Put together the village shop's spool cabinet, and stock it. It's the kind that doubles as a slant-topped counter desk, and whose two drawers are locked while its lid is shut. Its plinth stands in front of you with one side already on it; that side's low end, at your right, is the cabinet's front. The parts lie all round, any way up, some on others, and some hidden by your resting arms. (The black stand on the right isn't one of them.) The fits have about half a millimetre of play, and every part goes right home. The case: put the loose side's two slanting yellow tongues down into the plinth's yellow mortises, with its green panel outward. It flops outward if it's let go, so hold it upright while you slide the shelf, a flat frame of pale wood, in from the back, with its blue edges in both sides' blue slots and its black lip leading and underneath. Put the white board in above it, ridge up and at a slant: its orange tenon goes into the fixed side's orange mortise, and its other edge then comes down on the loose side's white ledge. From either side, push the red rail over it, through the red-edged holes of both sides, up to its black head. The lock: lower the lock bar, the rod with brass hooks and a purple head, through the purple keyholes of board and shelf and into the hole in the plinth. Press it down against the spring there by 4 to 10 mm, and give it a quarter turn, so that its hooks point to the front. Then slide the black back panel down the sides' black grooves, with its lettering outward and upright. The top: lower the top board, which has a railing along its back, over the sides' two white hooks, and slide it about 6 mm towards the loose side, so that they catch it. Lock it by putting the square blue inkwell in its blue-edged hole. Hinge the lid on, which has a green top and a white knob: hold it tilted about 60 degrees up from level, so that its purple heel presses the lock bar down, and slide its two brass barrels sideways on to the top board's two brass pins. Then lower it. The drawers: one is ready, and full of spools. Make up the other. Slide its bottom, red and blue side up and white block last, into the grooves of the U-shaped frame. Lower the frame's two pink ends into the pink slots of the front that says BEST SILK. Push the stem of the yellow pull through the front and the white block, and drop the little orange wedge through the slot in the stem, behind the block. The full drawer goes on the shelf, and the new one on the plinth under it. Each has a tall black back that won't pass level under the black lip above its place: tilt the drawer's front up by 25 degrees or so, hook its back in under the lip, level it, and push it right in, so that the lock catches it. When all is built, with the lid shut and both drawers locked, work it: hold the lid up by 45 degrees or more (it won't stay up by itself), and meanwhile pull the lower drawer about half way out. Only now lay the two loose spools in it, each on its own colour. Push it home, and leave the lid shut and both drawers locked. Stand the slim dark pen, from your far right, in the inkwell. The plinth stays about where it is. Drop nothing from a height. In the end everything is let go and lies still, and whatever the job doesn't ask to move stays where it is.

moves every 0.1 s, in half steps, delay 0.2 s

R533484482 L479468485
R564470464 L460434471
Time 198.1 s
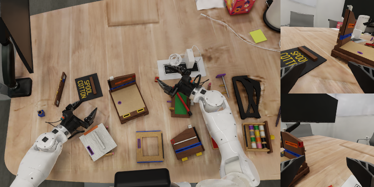C566 R523758391420509559560500580081e588736275 L437778361557522579582485445082e391720242

R589470450493498486500 L443426458495506510500
R590480440488494475500 L439434450489512517500
R594478436486492469500 L430442441480522533500
R595486432480490463500 L424450433471532546500
R597484430480490461500 L418454429464540558500
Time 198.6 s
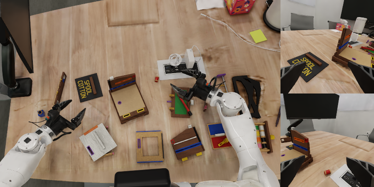C566 R540752380420521556557499582081e601728267 L426762353558528576581487443082e383698240

R595482432480490461500 L413452424460544564500
R595486432480490461500 L404438436466542566500
R595484430480488461500 L405434444468538562500
R595486428479488459500 L419444453473532550500
R595488430477490458500 L432452462477528541500
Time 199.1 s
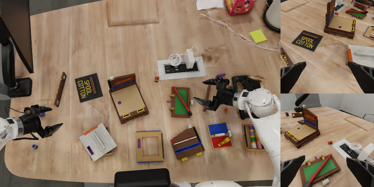C566 R563748363428555542548497587081e617705258 L407751335555573540560498420082e388649254

R591494426476490460500 L461474480488514523500
R593490430478490465500 L486488499497504508500
R576484445484492471500
R565484458488496475500
R534492476495498488500
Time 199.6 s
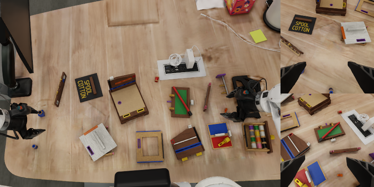C566 R587745345449584521538499592081e620693253 L396743329542588523548500412082e396637257

R508496495
Re502490500
Re502490502
hold
hold
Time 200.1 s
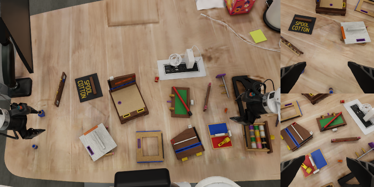C566 R594743341456588518537500593081e620693251 L396743329542588522547500412082e396637258

hold
R455514485503474492462
R412526472507450486462
R390534463509440485475
R390536461509440485494
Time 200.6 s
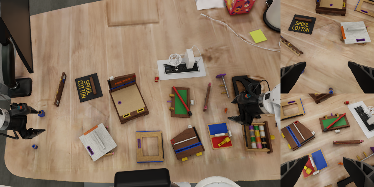C566 R588745339457589515526496597058e621691252 L396743329542588522547500412082e396637258

R392536461507440484500
R394536461507440484500
R394534459507440484500
R394536457507438484500
R395538455507438482500
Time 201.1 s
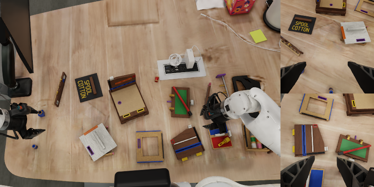C566 R560753332465594503473486595043e619679262 L396743329542588522547500412082e396637258

R395538455505438482500
R394536459507438482500
R394536459509438483500
R392536459509436483500
R392536461507438484500e363474612
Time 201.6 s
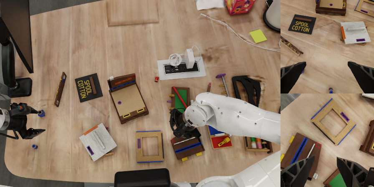C566 R536760324477597496430486570043e608660287 L396743329542588522547500412082e396637258

R390538463507438484500e349486599
R394538467509438485500
R402538468509444487500
R412538470509450487500
R441538480506466492500
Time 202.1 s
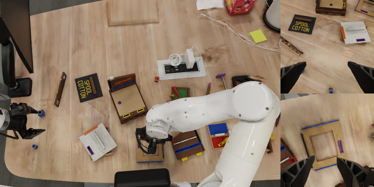C566 R507770314495600497402495518043e572655313 L396743329542588522547500412082e396637258

R467536490502480496500
R488522497500492498500e466506504
R496508500e482496499
R502500504
R502500504
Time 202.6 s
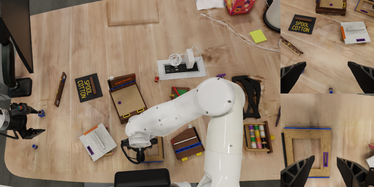C566 R496777311500600500400500496043e553659319 L396743329542588522547500412082e396637258

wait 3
R500526502
R498554502
R500560496
R502552496e462522506
R500540496e462508500
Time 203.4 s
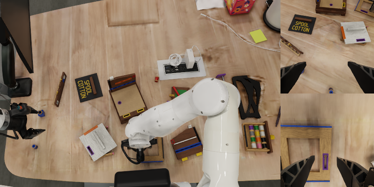C566 R496783312500600501400500496043e550662320 L396743329542588522547500412082e396637258

R504530500
R502514500500500498460
R502506500500500500460
R500502500500500500472
R500502500500500500474
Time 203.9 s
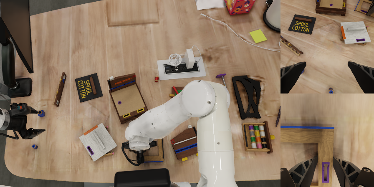C566 R496791311500600500400500496028e545665320 L396743329542588522547500412082e396637258

R500502500500500500474
R500502500500500500474
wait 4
R500470498490510501490
R500440498480522501490
R494430506466538504490
R492438505453550507490
R493442514449556507490e552498495 L548486505509508485460
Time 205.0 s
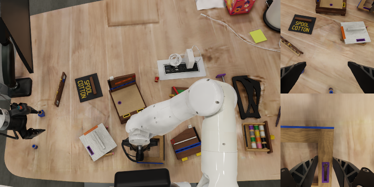C566 R497784309500599488400501507027e550663320 L396743329542588522547500412082e396638257

R495444510447556507490e540500495 L596472510518516469460
R499446516452554505490 L619464514520520461473
R499446512450554505490 L621464516521522459492
R497448508448554505490 L621464514523522459500
R497448508448554505490e538518494 L620466512521520459500
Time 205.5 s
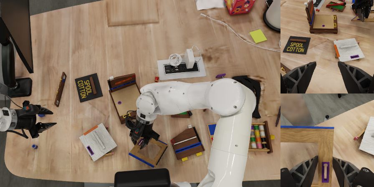C566 R496769310480583448415511551027e563663319 L414738331561575526537501407042e393641254

R497446508448556505490e537514492 L620466512521520459500
R503450510448554503490 L620468510521520459500
R503450514446554505490 L620470508519520459500
R503452516446554505490 L616472507519520459500
R503452522446554505490e543508483 L616476505517520459500
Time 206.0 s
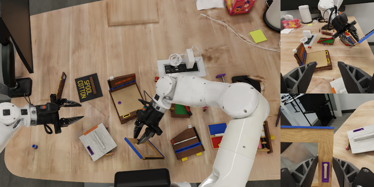C566 R494754311446551433446540574027e574669317 L444728335587544523521511403042e386655254

R502454524448554505490e537500480 L614484503515520461500
R506464532448552503490 L604494501510520467500
R505468540446552505490 L598500498510520471500
R505476544446554505490 L576506499505514482500
R505478544446554505490e533502478 L556510498501510490500e510534535
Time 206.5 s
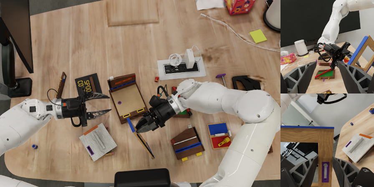C566 R494743318417521448476571567027e585672312 L470718338599510513511523403042e386664268

R504474532454546505490e523488481 L528504498500504496500e494536504
R503474522460536503490 L506506498
R501472514470528504490
R501478508478520503490
R502486502490510501490e504484494 Le494514494
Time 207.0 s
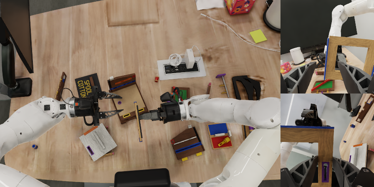C566 R494736329401501487497595532027e594673306 L481719338600501506506526404042e389670277

R500492498e496486502 Le494514494
R498496496
R498496498
hold
hold
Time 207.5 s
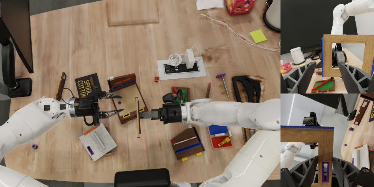C566 R495734330400500494498596526027e596671305 L481718338600500507506526404042e388671276

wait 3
L528500504
L554500505
L564500502
L556500500500504500500
L542500499
L532502500
L518502499500502500460
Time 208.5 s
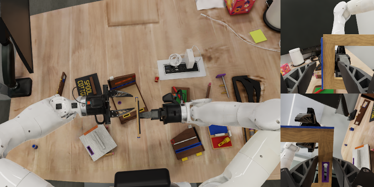C566 R494734330400500494498596526027e596671305 L492718339600500507506526404042e391670282

L508502499500500500460e500508500
L502500500500500500472e496508496
L502500500500500500473
L502500502500500500473
L500500500500500500473
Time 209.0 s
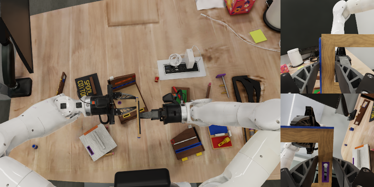C566 R495734330400500494498597526027e596671305 L495718339600500506505526404027e392671284

L500500500
hold
hold
hold
R500500500500500500514
R500500500500500500511
R500500500500500500509
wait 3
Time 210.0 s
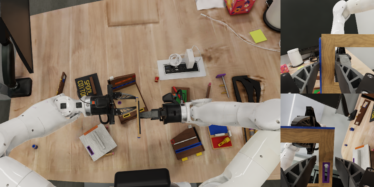C566 R494734330400500494498596526037e596671304 L495718339600500506505526404027e392671284

R530502502
R560502504
R567504510
R558502510
R534502506
R514502505e498492502
Re494494506
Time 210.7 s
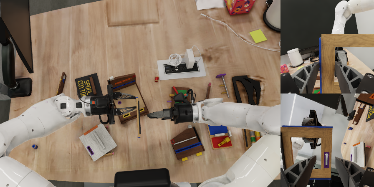C566 R505734330400499493498597526037e600670300 L495718339600500506505526404027e392671284

hold
hold
hold
R539510524523494485500 L468520502488496507490
R575518547544486471500 L436540502475492514490
R592516566554484463500 L405552506467488520490
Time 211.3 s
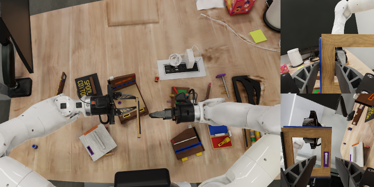C566 R507734330400500494498597526037e600669300 L495718339600500506505526404027e392671284

R592516566554484463500 L393556507464486524490
R592514566554484463500 L387556509466486528490
R594516564554484463500 L387556509468486528490
R592514562554484465500e503480488 L391554511470484530490
R592516562552484465500e505484486 L391558509470484534490
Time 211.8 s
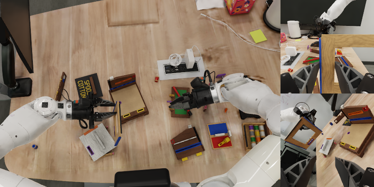C566 R528739343407534486517573566037e599661298 L474733338597523509510497401027e387670273

R592512566552484465500 L391556507474482536490
R592512564552484465500 L391556507476482539490
R583512555548486469500 L391556507475480541490e504472496
R573510549542488473500 L393558507477478543490e510468505
R554506535529492480500 L393558507479476547490
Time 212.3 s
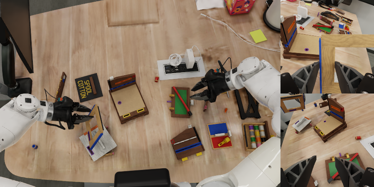C566 R554745360427568499520522595037e600656295 L444752338580558511531474409027e385667267

R539504524521494485500 L393558507479474547490
R519502511510496493500 L393558505481470549490
R506500502 L394560503481468549490
L398560502481466549490
L396566499479464551490
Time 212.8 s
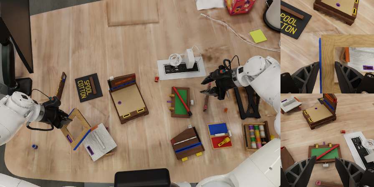C566 R564746366437577510515500599037e600653294 L416768339546588512564477426027e388662270

L408568494479466545490
L420566497481468541490
L450560495486478527490
L480552495493490514490
L492530494496496506490
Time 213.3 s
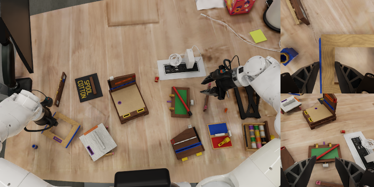C566 R564746366437577510515500599037e600653294 L393782340507600506587497452027e392662280

L498510496
hold
hold
hold
hold
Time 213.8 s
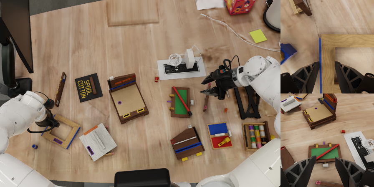C566 R564746366437577510515500599037e600653294 L391788339501600502590500456027e394666284

L500508502502500498490
L500516504
L498512500
L500506498
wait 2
L500502500500500500514
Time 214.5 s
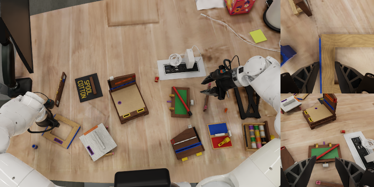C566 R564746366437577510515500599037e600653294 L391790339501600503590500456027e394667285

L500500500500500500510
L500500500500500500507
hold
L500480500
L500460500
L500450500
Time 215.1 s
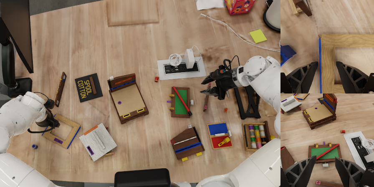C566 R564746366437577510515500599037e600653294 L391790339501600503590500456036e394667285

L498448500
L500468500
L500488502
hold
hold
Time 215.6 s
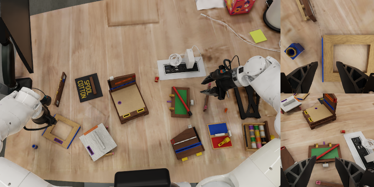C566 R564746366437577510515500599037e600653294 L391780340501600503590500456036e393661280

hold
L543480491502506496483
L585458485506514492483
L611454489509518491490
L613462489509516491500
L617474487509516491500
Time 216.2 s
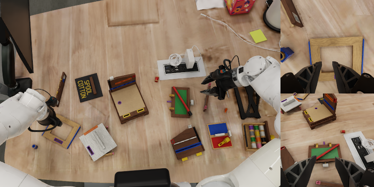C566 R564746366437577510515500599037e600653294 L401776337504600505587499450020e392658277

L617482485509518491500e514478505
L617488481508518493500e519480517
L613492481506518494500
L619494482506518492500
L618498479506518492500
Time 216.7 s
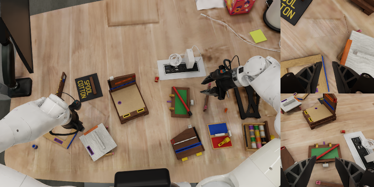C566 R564746366437577510515500599037e600653294 L430770334513599511579497438020e394654276

L618502475506520492500
L618504475504520492500
L618504475504518492500
L618504475506518494500
L618506473504520494500
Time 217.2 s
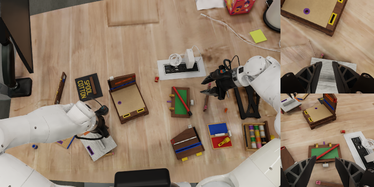C566 R564746366437577510515500599037e600653294 L457769330521596515569496428020e399653284

L618506471504520492500
L616506473506520492500
L618506471504520494500
L620506474504520494500
L620506476506518492500
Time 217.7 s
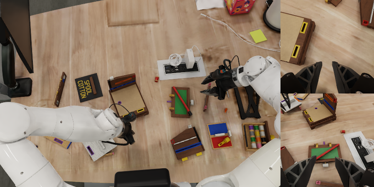C566 R564746366437577510515500599037e600653294 L490769325531593518557497418020e414655299

L620506476506518492500
L620506474506520492500e600508538
L620504476506520492500e606504531
L620504476508520495500
L612508479506518494500
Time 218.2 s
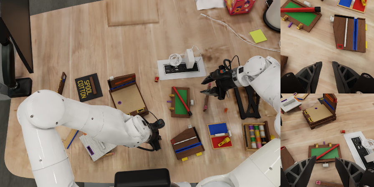C566 R564746366437577510515500599037e600653294 L519769321541590518544498410020e434659309

L600514478504516494500
L567524488502510496500e576506503
L542530495502506498500e566498498
L518520501
L508506499
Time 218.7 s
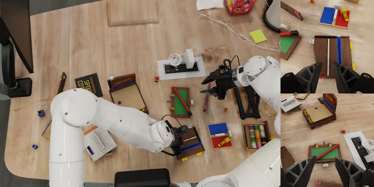C566 R564746366437577510515500599037e600653294 L542772318547587517533500406020e453663313

hold
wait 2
L518530503
L532562508
L530562500
L524546496e550520495
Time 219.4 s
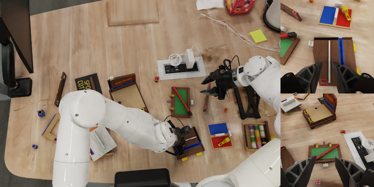C566 R564746366437577510515500599037e600653294 L544775319547586518532502405020e458664313

L518530497e543504491
L514520501
L508510501
L502504498
hold
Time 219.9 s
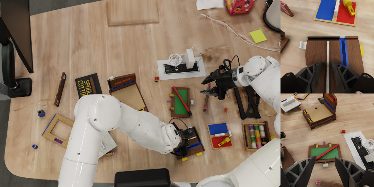C566 R564746366437577510515500599037e600653294 L549786320547587517532502405020e468670312

hold
L502500500500500500480
L502500500500500500480
L500500500500500500492
hold
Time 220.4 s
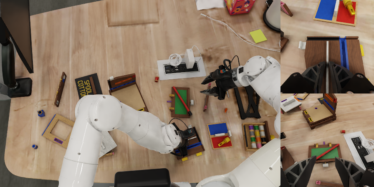C566 R564746366437577510515500599037e600653294 L550786320547587517532502405006e468670312

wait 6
L498490500
L496478500
L498474502
L498478504
L498488504
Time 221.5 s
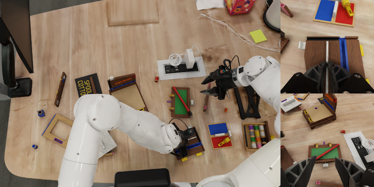C566 R564746366437577510515500599037e600653294 L549784319547587517532501405004e468669312

L498494504e506488496
Le506490496
hold
hold
hold
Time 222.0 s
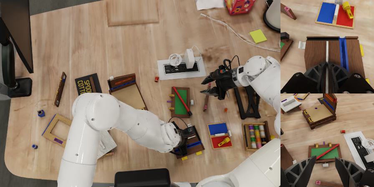C566 R564746366437577510515500599037e600653294 L549782320547587517532502405004e467665311

R457496481504482500491 L476484500522516497497
R414490462508464501491 L450470501544532495497
R387484455510456503494 L424460501558540496497
R389484455510456503500 L418454505567542494497
R389486453510454501500 L414452503568544496497e491470491
R389484453510454501500 L414456497568546496497e486492501
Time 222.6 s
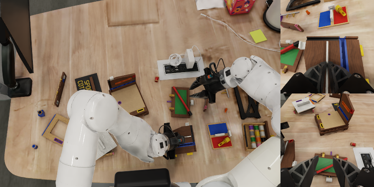C566 R548745359435576499491495599028e596650296 L539775320557575533511534406004e467658310

R389484453508454503500 L414456501567544494497
R389486453508454503500 L414458497565544494497
R389490451510454501500 L416458495567546494497e463534520
R389492449510454501500 L416462495567544494497e432542526
R399494453508458501500e450498529 L417462507561534492497
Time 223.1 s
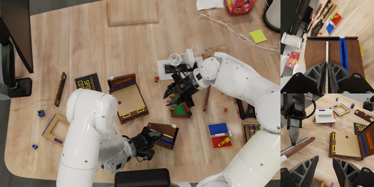C566 R524741349438576481457487589028e587646301 L520763321576547544484580442004e467656309

R409498456506462500500e450502527 L427468507555532493497
R434508468504476502500 L448476503540526497497e423512507
R455514477502484500500 L459482509530516496497e422504501
R479512485500492500500 L477488513516504497497
R490502493 L489496509
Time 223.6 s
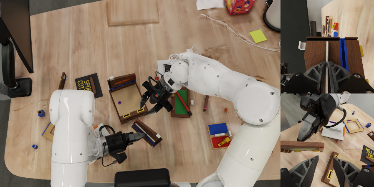C566 R501741339447578468430481569028e574645307 L502753319593522530477597500004e452663313

hold
hold
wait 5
R484522493
R471544486
R469550480500498498500
